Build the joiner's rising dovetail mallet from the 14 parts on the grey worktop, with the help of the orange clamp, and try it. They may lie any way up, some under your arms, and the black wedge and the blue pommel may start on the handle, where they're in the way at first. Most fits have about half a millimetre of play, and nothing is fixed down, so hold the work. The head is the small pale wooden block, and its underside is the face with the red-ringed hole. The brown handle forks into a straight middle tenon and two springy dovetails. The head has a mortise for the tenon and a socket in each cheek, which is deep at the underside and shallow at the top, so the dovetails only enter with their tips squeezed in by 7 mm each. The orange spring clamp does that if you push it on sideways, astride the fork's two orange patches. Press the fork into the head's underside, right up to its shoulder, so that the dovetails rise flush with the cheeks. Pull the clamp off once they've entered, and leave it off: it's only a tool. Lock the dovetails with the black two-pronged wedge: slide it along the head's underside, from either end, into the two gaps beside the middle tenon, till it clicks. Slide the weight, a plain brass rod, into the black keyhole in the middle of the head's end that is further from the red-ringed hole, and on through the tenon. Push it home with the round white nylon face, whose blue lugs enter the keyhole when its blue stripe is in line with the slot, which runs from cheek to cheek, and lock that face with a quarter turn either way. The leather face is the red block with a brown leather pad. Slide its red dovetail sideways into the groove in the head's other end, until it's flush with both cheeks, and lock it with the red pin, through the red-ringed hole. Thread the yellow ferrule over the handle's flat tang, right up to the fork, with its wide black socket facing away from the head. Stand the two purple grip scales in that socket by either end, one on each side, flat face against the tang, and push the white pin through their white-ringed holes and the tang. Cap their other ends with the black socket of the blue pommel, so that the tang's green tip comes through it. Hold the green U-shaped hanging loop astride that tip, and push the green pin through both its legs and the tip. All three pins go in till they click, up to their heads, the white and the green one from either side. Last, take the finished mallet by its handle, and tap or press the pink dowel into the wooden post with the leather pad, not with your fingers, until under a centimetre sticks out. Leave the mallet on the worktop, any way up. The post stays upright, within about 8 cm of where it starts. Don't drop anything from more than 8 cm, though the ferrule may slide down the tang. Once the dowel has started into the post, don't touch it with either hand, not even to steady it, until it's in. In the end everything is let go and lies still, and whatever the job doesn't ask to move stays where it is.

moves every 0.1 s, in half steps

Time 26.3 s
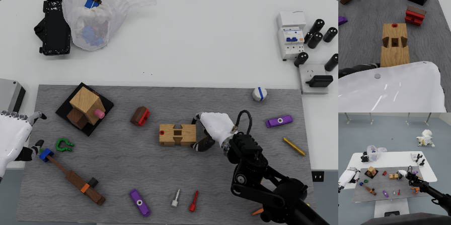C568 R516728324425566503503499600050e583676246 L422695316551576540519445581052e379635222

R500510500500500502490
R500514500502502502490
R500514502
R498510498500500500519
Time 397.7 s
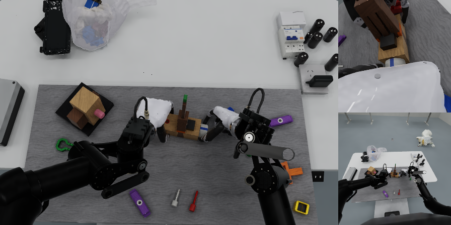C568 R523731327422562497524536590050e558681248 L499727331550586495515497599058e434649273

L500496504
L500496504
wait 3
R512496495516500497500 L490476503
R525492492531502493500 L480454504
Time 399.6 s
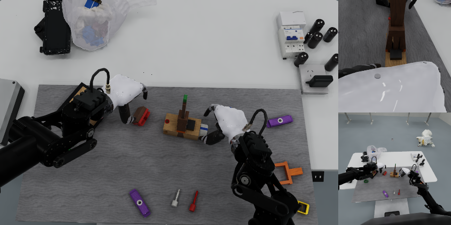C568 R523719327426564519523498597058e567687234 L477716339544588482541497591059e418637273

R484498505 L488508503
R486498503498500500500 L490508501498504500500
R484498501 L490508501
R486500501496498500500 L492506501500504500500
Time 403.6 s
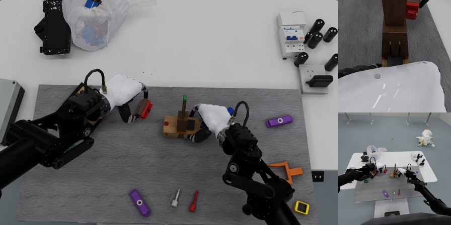C568 R514726329424565507510501600049e569683242 L479716340552584483540494591049e417640272

R503498508500474500490e537470535 L505486512501476472490
R501498508500474500490e538466539 L509496509500476474490
R505496512502474498490 L513500509498474474490
R503496512502474500490 L517504510498472474490
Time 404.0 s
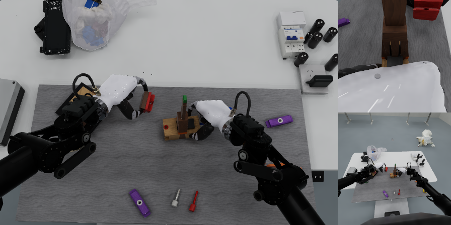C568 R514726330424564490488501599049e576677249 L481713344572570497518486597049e416645269

R503496510502472500490 L523508508496472476490
R505504508502482498490 L523516506494472478490
R503510506 L522522504492470481490
R498506502 L520536498490470481490
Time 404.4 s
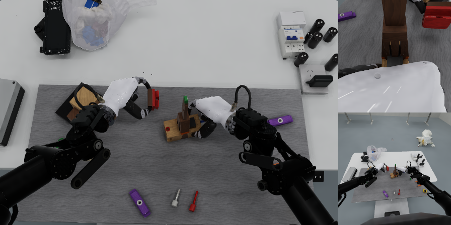C568 R515727331426565482478501598049e577673253 L485716345581558511495489599049e419652267

L522544496488470481490
L515548489489476485490
L515540485493484489490
Re505492508 L507532487495488492490
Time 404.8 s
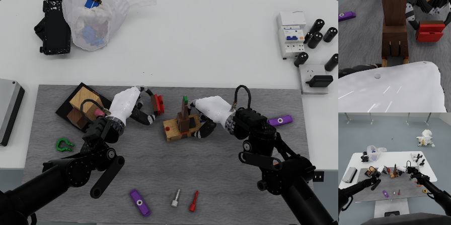C568 R514727331426564482478501597049e577673253 L488724344583551521478496598049e424659265

Re507492507 L505520491495492494490
R504500502 L505512489
R504500502 L503508490e501516488
L503508488e499516486
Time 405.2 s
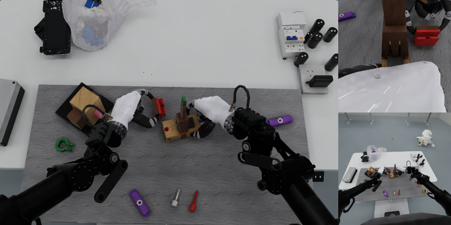C568 R514727331426565482477501597049e577673254 L488726342584550522476497597049e425662263

L503514486
L503510488
L503506492
L501506490
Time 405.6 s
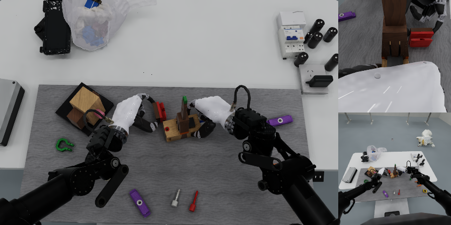C568 R515727331426565482478501597049e577672254 L489728340584550522476498597049e425663262

L501504492
L500502496
hold
hold
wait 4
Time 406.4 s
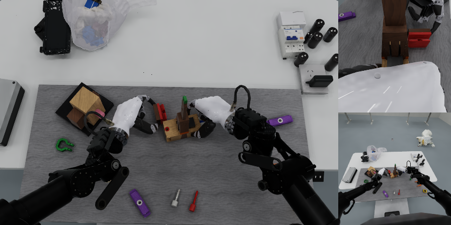C568 R515727331426565482478501597050e577672254 L489728339584550522476498597049e425663261

hold
L499502492
L499502486
L499502486498500500490
L499500490
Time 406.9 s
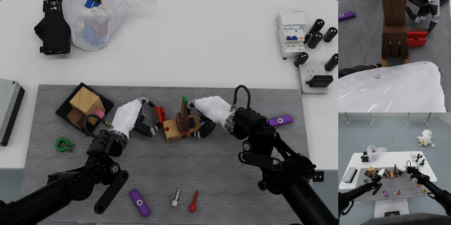C568 R515727331426565482478501597050e577672254 L489728337584550522476498597049e424663261

L503500490
L503500492
L503500492
L503500492
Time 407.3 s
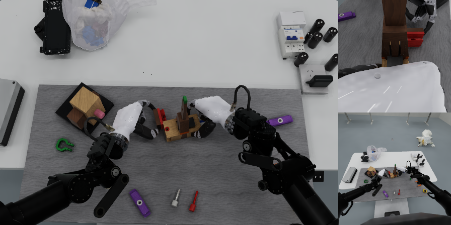C568 R515727331426565482478501597050e577672254 L489728335584550522476499597049e423664260

L505500491e497512486
L503500494e499512488
L503504494
hold
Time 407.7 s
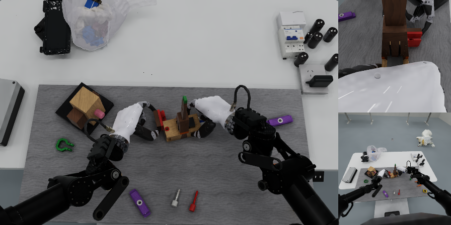C568 R515727331426565482478501597050e577672254 L489728334584550522476498597049e423665259

hold
hold
L502500500500500500514
L502500500500500500508
L502500500500500500506
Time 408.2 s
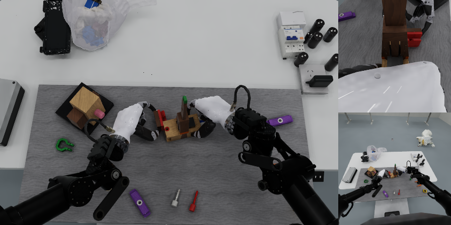C568 R515727331426565482478501597050e577672254 L490728334584550522476498597050e423665259

hold
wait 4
L506502501500512500500
L510506503500524500500
L509506493500522500500
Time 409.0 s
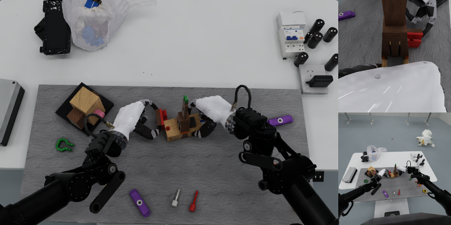C568 R515727331426565483478501598050e578672254 L490729335585550515484498599050e423664259

L510506481500514500500
L513504471498508500500
L515504464498506498500
L515504468498506498500
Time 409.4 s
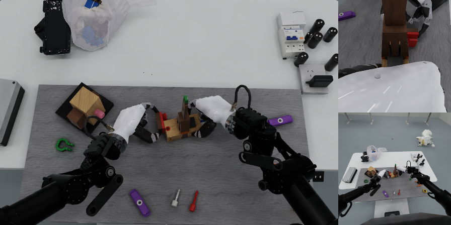C568 R515727331426565483478501598050e578672254 L491729332586550512487497599051e421664259

L514504473
L514502475
L516502474
L516502474
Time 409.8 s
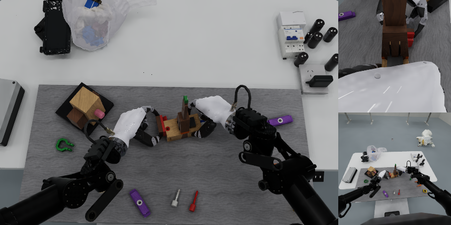C568 R515727331426565483478501597050e578672254 L491729330585550512487497599051e420664258

L514502477
L514502477
L516502476
L514502479
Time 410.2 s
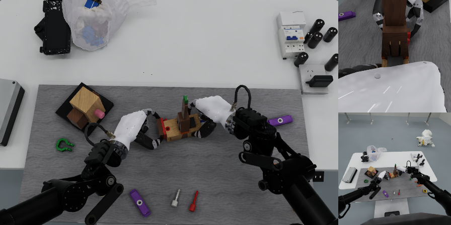C568 R515727331426565483478501597050e578672254 L492729328586550512488497599051e419665257

L512502483
L513502487e501510490
L511502489e501508492
L511502487
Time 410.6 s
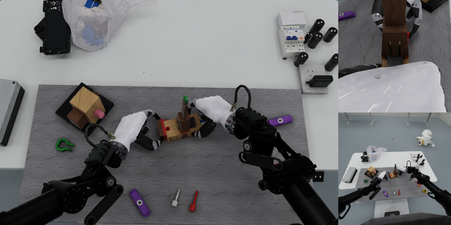C568 R515727331426565483478501597050e578672254 L492729327586550512488497599051e419665256

L511502489
L511502489
L511502491
L511502491
L511502489
L511502489
L511502491
L511502491
L511502491
L509502491
L510502495
L510502499
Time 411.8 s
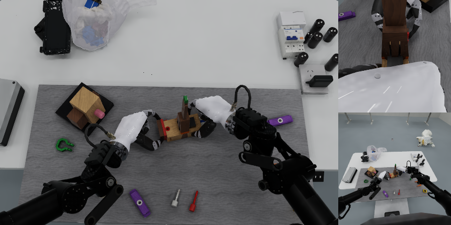C568 R515727331426565483478501598050e578672254 L492729327586550511488497599051e419665257

L508502503
L509500507
L507500505
R496500498 L506500497
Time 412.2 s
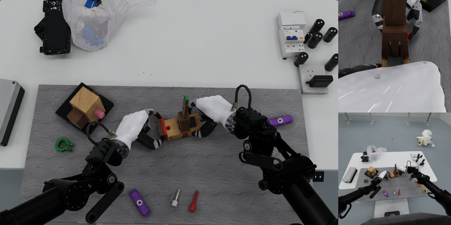C568 R515727332426565483478501598050e578672254 L493729328586550510489498599051e420665257

R496500498 L505498491
R496500496 L505498491
R496500496 L505498491
R496500498 L505498489
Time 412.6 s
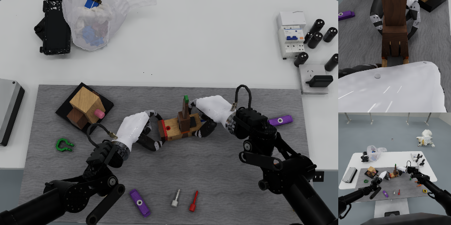C568 R515727332426565483478501598050e578672254 L493730327586550510489498599051e420666257

R496500498 L505498491
R496500498 L502498496
R496500498
R496500498
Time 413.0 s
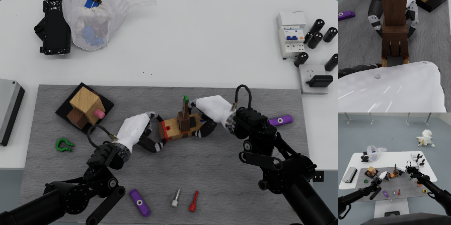C568 R515727332426565483478501598050e578672254 L494730326586550510489498599051e420666256

R496500498
R496500498
R496500498
R496500498
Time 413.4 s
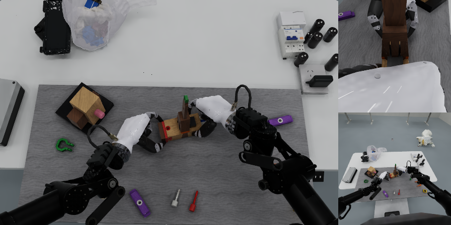C568 R515727331426565483478501598050e577672254 L494729326586550510490498599051e420666256

R496500498
R496500498
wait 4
L500498504
L499498508
L499500508
R506500501 L497502506
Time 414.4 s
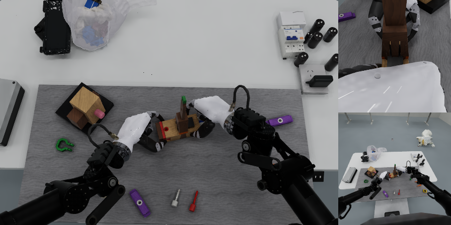C568 R514727331426564482477501597050e577672254 L494729326586549509491498600051e420666257

R506500501 L496502502
R504500502 L496502502
R504500502 L496502502
R504500502 L496502502
L496502502
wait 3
L498500498
L497500494
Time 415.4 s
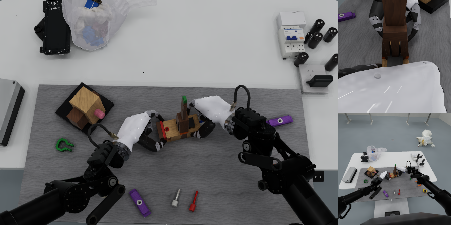C568 R514727331426565482477501597050e577672254 L494729326586550510490498599051e420666257

L497500492
L495502490500498500500
L495502492
L497504494
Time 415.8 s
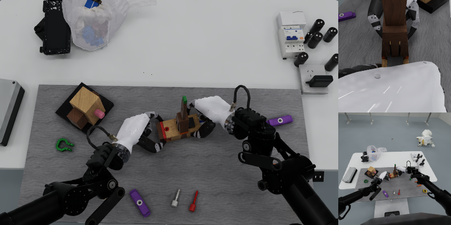C568 R514727331426565482477501597050e577672254 L494729326586549511489498599051e419666256

L498504496
L498504496
L500504496
L500504498
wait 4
L500500498500500500510
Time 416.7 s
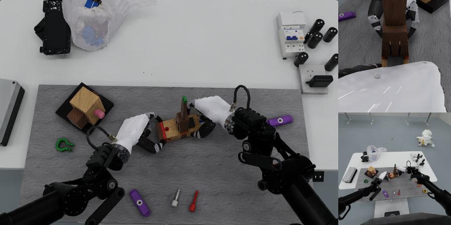C568 R514727331426565482477501597050e577672254 L493729325586550511489498599052e419666256

L500500498500500500510
L500500500500500500506
hold
hold
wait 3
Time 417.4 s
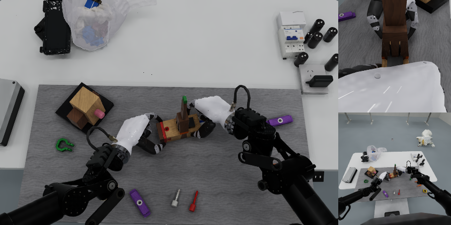C568 R514727331426565482477501597050e577672254 L493729325586550510489498599056e418666256

L480480498
L459460496
L449454495502504502465
L449458493504508504465
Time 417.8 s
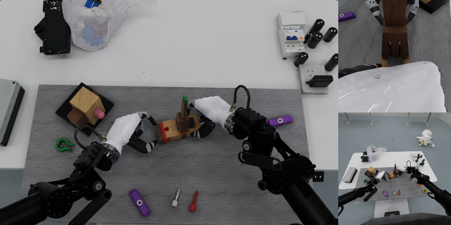C568 R514727331426564482477501597050e577672254 L487722323586550509492498600033e411662255

L470472485509520507484
L492484477513530511500
L508492473513532511500
L512494475513532511500
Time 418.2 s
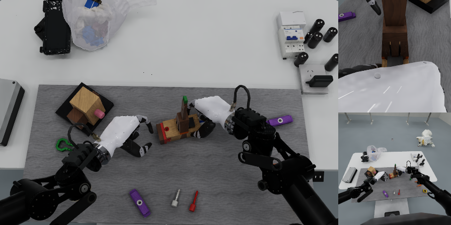C568 R514727331426565482477501597050e577672254 L486720319584555497509491599024e406657255

L516498474513532511500
L516498474513532511500e498494504
L518498474513532511500
L518500474511532509500
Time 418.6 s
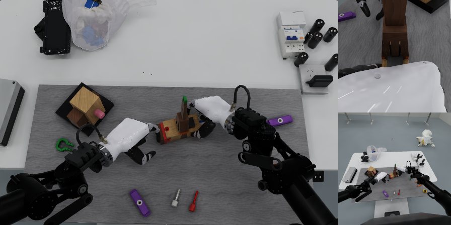C568 R514727331426565482477501597050e577672254 L490720312576563481537483591024e405655256

L518500474511534509500
L520498476513532509500
L522500474513532511500
L523500472513534511500
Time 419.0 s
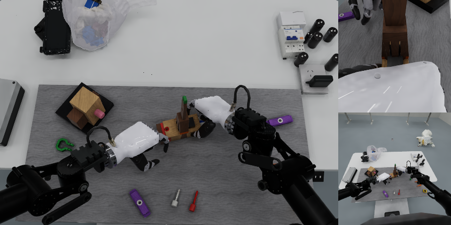C568 R514727331426565482477501597050e577672254 L494720306565570470559479578024e407653259

L524498474513534509500
L524498476513534509500
L524498474513534509500
L526496474513534509500
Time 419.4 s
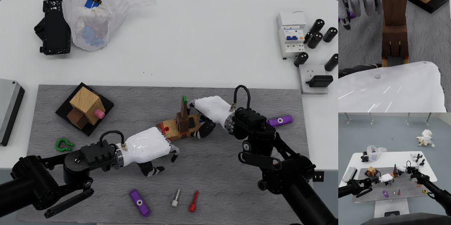C568 R514727331426565482477501597050e577672254 L497720302553577463575478562024e409651263

L526498474511534509500
L526498474511534509500
L526498474513534509500
L526498474513534509500
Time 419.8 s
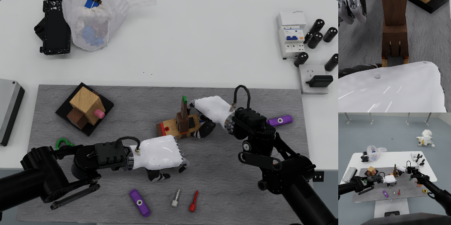C568 R514727331426565482477501597050e577672254 L502721295535584459591480537024e414648267

L525498472513534511500
L527498471513534511500
L527496471513534509500
L527498471511534509500
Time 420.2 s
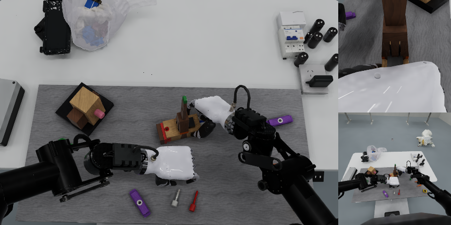C568 R514727331426565482477501597050e577672254 L507721289519590460598485512024e421645271

L525498472511536509500
L527498471513536509500
L519498484509520505500
L517496484506518503500
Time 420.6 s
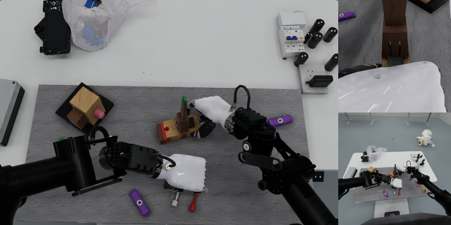C568 R514727331426565482477501597050e577672254 L511721285506593464599490492024e427643274

L512500483507520507500
L516498480507522505500
L511498489504514504500
L509500491504510504500
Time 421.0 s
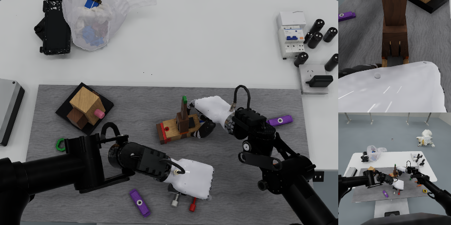C568 R514727331426565482477501597050e577672254 L513721282499594467598494480024e431641275

L507502491504510504500
L509500489504512504500
L507500489504512504500
L509498489504512502500
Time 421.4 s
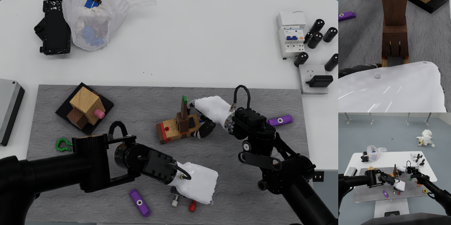C568 R514727331426565482477501597050e577672254 L515721280494595470596497473024e434640276

L507500489502512504500
L505500493502508502500
L504500498
hold
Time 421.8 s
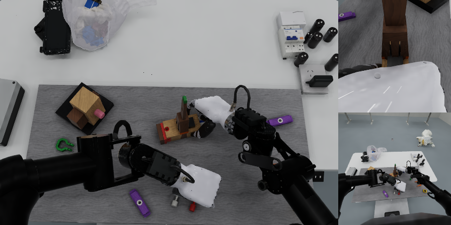C568 R514727331426565482477501597050e577672254 L515721279492596471595498468024e436640276

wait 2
L499520494
L497536490
L497540488
L501524492
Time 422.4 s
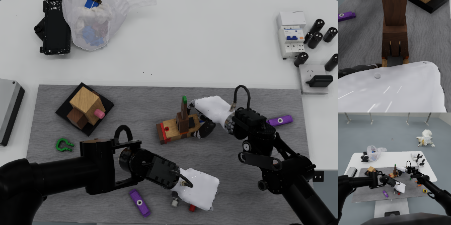C568 R514727331426565482477501597050e577672254 L515727278492596472595499468024e437643275

L499520492
L499520494
L497520494
L499516494
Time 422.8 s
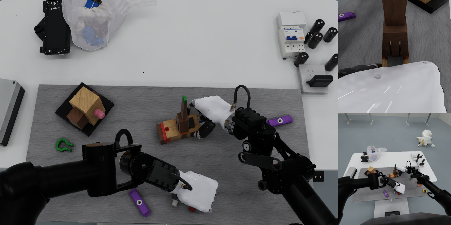C568 R514727331426565482477501597050e577672254 L515730277492596472595498468024e438645275

L500514496
L500510496
L500510496
L500512496
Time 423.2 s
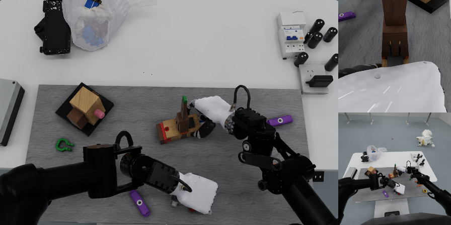C568 R514727331426565482477501597050e577672254 L515732277492596472595498468024e438647274

L500512496
L500506498498500500493
L500502500500500500493
L500502498
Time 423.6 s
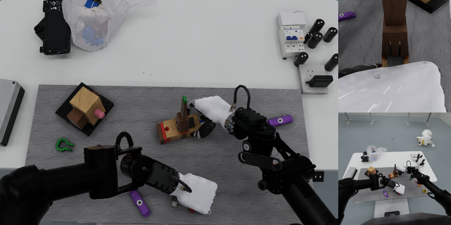C568 R514727331426565482477501597050e577672254 L515733277492596472595498468019e439647274

hold
hold
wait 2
L498504500
L498502500500500500483
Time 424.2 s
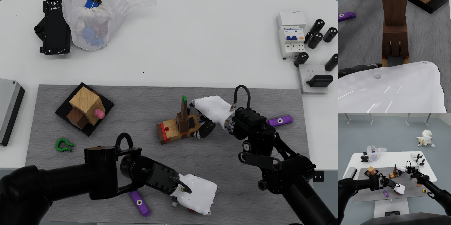C568 R514727331426565482477501597050e577672254 L515734276492596472595498468016e439648274

L500502500500500500483e506494503
L500500500500500500491e506492503
L502500502500500502491
L500500502500500500491
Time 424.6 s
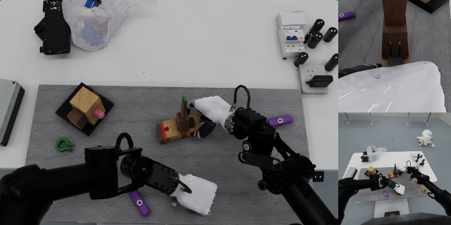C568 R514727331426565482477501597050e577672254 L515734276492596472595499468012e439647274

hold
hold
hold
hold
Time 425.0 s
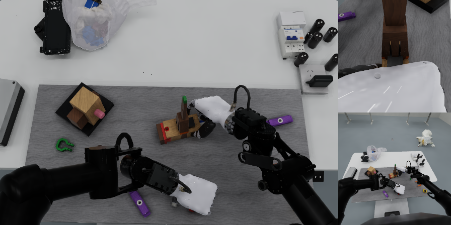C568 R514727331426565482477501597050e577672254 L515734276492596472595498468012e439646274

L500470502
L500440502
L480442522500484500491
L456460542500468500491
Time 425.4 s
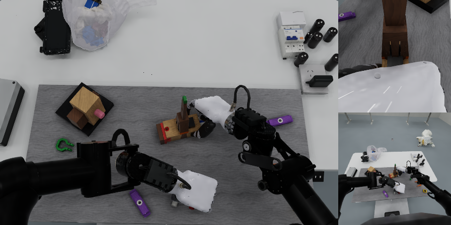C568 R514727331426565482477501597050e577672254 L513725278494595470597498475012e434641276

L459480536500476500491
L459490534500474500491
L453492538500466500491
L440496546500460500491
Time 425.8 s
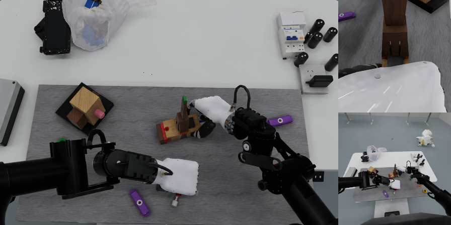C568 R514727331426565482477501597050e577672254 L504722286501595470600498496012e423638274

L440498546500460500491
L440500544500460500491
L442500544500460500491
L440502542498458500491
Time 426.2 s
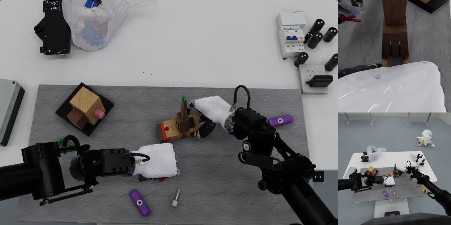C568 R514727331426565482477501597050e577672254 L492722295509596472597498525012e413637271

L440502542498460500491
L440506542500460500491
L445508539500462500491e465512473
L466506519498476500491
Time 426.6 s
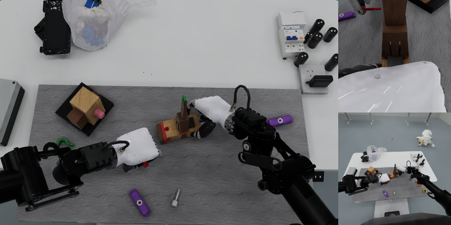C568 R514727331426565482477501597050e577672254 L482723304516596476587498549012e406638266

L471514513498482500491
L473516517500482500491
L472516519500480500491
L479512514500484500491
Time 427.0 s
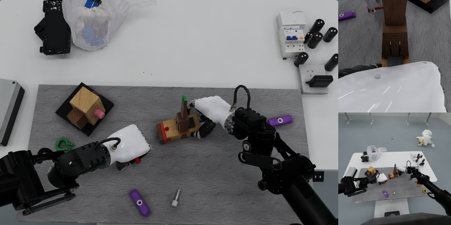C568 R514727331426565482477501597050e577672254 L476725307519596478580498560012e405640265

L489514507500492500491
L496514502
L500514498
L502514496
